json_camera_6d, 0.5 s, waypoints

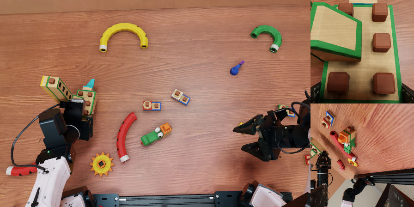R 241 99 732, -70 13 70, 45 84 29, 62. L -245 43 876, 8 -42 90, 99 12 -3, 63. Camera 908, -1 -34 -94
{"right": {"position": [0.241, 0.099, 0.732], "rotation": [0.549, -0.520, 0.654, 0.451, 0.844, 0.292], "gripper": 0.062}, "left": {"position": [-0.245, 0.043, 0.876], "rotation": [0.094, -0.899, -0.428, 0.993, 0.117, -0.029], "gripper": 0.063}}

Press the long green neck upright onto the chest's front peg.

{"right": {"position": [0.242, 0.096, 0.731], "rotation": [0.553, -0.532, 0.641, 0.456, 0.837, 0.302], "gripper": 0.062}, "left": {"position": [-0.264, 0.060, 0.924], "rotation": [-0.021, -0.916, -0.400, 1.000, -0.016, -0.015], "gripper": 0.022}}
